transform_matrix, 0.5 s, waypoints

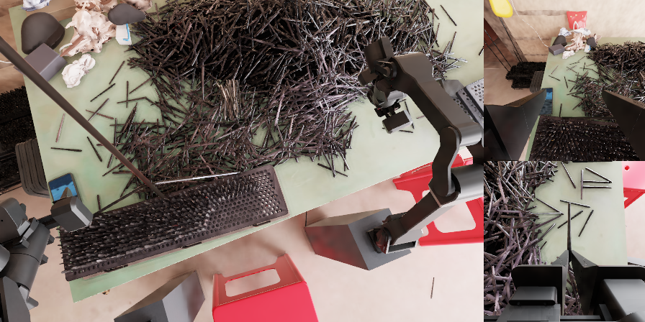R 350 -488 110, -3 -39 -92, -100 1 2, 3. L 355 356 303, 80 -2 -61, -1 -100 2, 86. Camera 165 17 844, 23 -9 -97, -35 -94 0
right matrix: 0.002 -1.000 -0.026 0.350 -0.921 0.009 -0.390 -0.488 0.390 0.024 -0.921 0.110; gripper: 0.003
left matrix: 0.605 -0.009 0.796 0.355 0.011 -1.000 -0.020 0.356 0.796 0.021 -0.605 0.303; gripper: 0.086

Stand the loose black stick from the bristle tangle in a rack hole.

right matrix: -0.232 -0.896 0.380 0.362 -0.969 0.179 -0.170 -0.353 0.084 -0.407 -0.909 0.139; gripper: 0.000
left matrix: 0.606 -0.008 0.796 0.355 0.012 -1.000 -0.019 0.356 0.796 0.021 -0.605 0.303
